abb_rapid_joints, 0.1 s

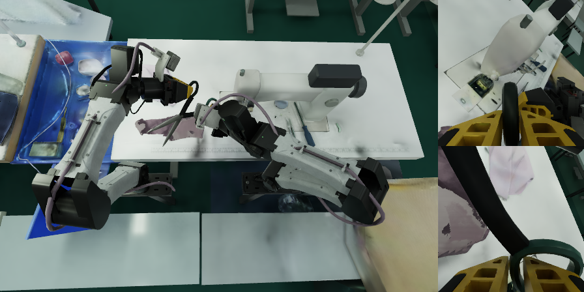R joints 53 51 28 -12 12 -36, 208 -13 161, 65 51 -56, 75 -33 57, 10. L joints -9 62 50 -34 56 4, 241 54 247, 26 -87 -42, -69 -47 55, 12. Camera -129 -1 840, 31 -5 -95, -2 -100 5
T_ROB_R: MoveAbsJ [52.7,51.4,28.4,-12.0,12.3,-35.7], vmax, fine, tool0;
T_ROB_R: g_MoveTo 9.7;
T_ROB_L: MoveAbsJ [-8.7,62.2,49.8,-34.3,55.7,3.8], vmax, fine, tool0;
T_ROB_L: g_MoveTo 11.8;

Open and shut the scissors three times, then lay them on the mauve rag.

T_ROB_R: MoveAbsJ [54.5,50.9,26.9,-11.6,13.1,-28.4], vmax, fine, tool0;
T_ROB_R: g_MoveTo 0.0;
T_ROB_L: MoveAbsJ [-6.7,59.0,45.4,-27.9,57.6,-2.6], vmax, fine, tool0;
T_ROB_L: g_MoveTo 0.0;
